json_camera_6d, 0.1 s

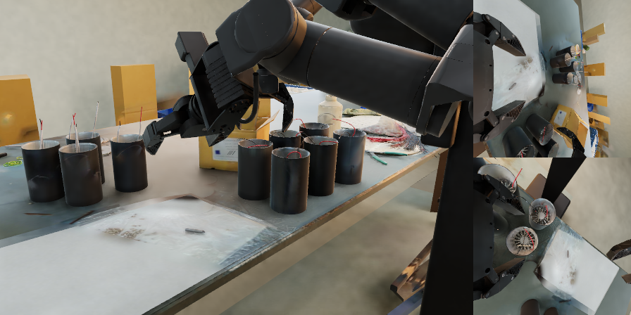R 55 -52 981, -9 99 -10, -98 -7 19, 108. L -110 -18 733, -41 38 83, 86 -15 49, 108. Camera 415, 0 -95 -31
{"right": {"position": [0.055, -0.052, 0.981], "rotation": [-0.178, -0.117, -0.977, -0.980, -0.066, 0.187], "gripper": 0.108}, "left": {"position": [-0.110, -0.018, 0.733], "rotation": [-0.307, -0.914, 0.267, 0.861, -0.148, 0.486], "gripper": 0.108}}

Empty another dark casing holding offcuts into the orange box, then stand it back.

{"right": {"position": [0.051, -0.050, 0.980], "rotation": [-0.137, -0.107, -0.985, -0.988, -0.052, 0.144], "gripper": 0.108}, "left": {"position": [-0.110, -0.018, 0.733], "rotation": [-0.307, -0.914, 0.267, 0.861, -0.148, 0.486], "gripper": 0.108}}
